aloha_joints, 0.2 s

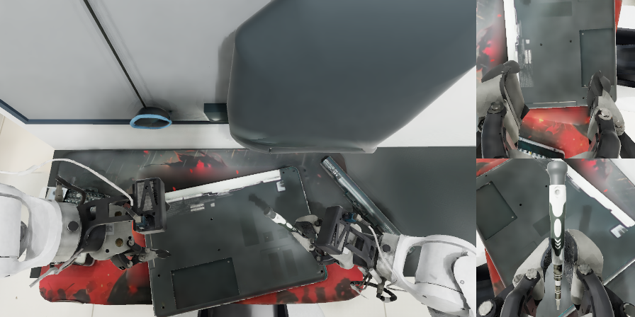R joints -114 -53 88 -124 -57 -45 27, 260 -99 125, 32 84 -43, 91 -40 -10, 12. L joints 93 -30 -85 -138 25 -38 -61, 249 142 211, 10 -63 -77, -99 -16 0, 62. Camera 187 9 760, 33 1 -94, 0 -100 -1
[1.620, -0.517, -1.480, -2.402, 0.441, -0.664, -1.065, 0.51, -1.992, -0.920, 1.541, -2.166, -0.993, -0.787, 0.476, 0.10]

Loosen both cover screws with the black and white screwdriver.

[1.614, -0.512, -1.474, -2.400, 0.438, -0.678, -1.062, 0.46, -1.847, -0.880, 1.380, -2.105, -1.015, -0.804, 0.408, 0.00]
